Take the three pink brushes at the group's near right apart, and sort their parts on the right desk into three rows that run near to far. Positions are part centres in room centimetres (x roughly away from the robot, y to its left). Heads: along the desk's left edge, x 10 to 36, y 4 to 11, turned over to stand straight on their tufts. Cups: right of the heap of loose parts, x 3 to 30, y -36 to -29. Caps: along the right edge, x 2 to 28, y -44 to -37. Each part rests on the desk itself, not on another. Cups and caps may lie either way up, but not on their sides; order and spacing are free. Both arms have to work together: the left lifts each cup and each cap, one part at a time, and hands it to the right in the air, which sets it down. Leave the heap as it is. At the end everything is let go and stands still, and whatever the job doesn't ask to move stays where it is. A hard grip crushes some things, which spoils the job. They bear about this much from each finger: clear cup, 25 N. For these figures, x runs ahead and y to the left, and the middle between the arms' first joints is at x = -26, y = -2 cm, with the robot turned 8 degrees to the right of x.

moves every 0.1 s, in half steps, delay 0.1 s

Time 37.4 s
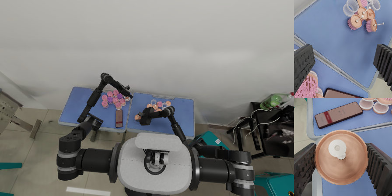C560 R479808370441579518531502595050e580787300 L462792420550587495545469416066e389762353

R479596493500500486500 L461526550524540563500e540426563
R495584493499500494500 L465544550517540558500e550442549
R501564494e527504508 L472564545510536553500
R501544496e529500520 L483558525505520532500
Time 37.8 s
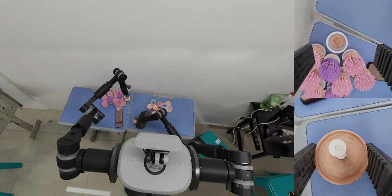C560 R475824368445581518531500595050e579786302 L452804431503600500523499403066e396750363

R506530501 L497544509501508510500
R504514499 L500524502
R502504500 L500506498
R502504500
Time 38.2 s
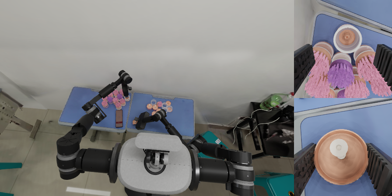C560 R475825370444581519531499595050e581786304 L452808432501600500521500402066e399748365

R502504500
R502504498
R504504497
R504504499
R502504500
R502504498
R502504498
R502504500
R502504500
R502504500
R502504498498500498514 L502512500
R502504498498500498514 L502522500
R506486499 L501546496
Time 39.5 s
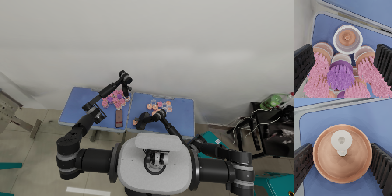C560 R476827369445582517531500595064e582785304 L452810432501600501521500402066e399750364

R510470499e521496521 L501566496
R516442496e529492530 L501564492
R526422496 L501552492
R520436499 L501536496
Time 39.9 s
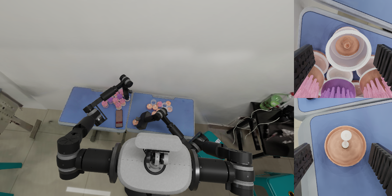C560 R479815367446582517530501595064e585785308 L452823431501600501521500402066e400753362

R512456500 L499524496
R506480499 L500510498
R500494500e510496511
Re509496509
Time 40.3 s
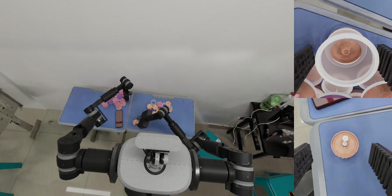C560 R480810367445582517531501595064e586784309 L452825431501600500521500402066e401755361

hold
hold
hold
L500500500500500502495
L500502500500500500495
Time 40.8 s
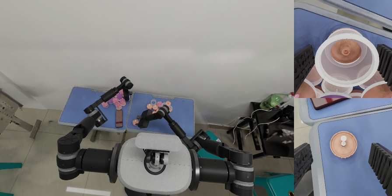C560 R481811367446582517531500595064e587783310 L452826431500600501521500402064e401755361

L502500500500500500493
L500500500500500500493
L500500500500498500493
L500500500500498500493
